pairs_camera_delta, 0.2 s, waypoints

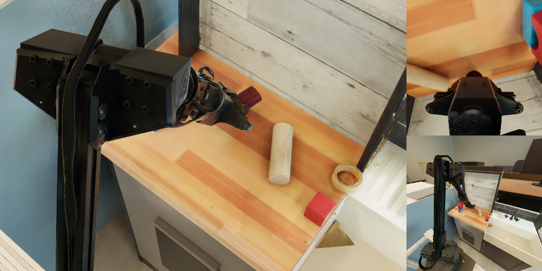R 46 -43 754, 38 7 92, -62 -73 31, 27. Camera 657, 0 -55 -83

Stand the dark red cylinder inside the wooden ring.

position x=+6 y=-5 z=-15 rotation rx=+5.0 ry=+0.1 rz=+9.4 grip=-27
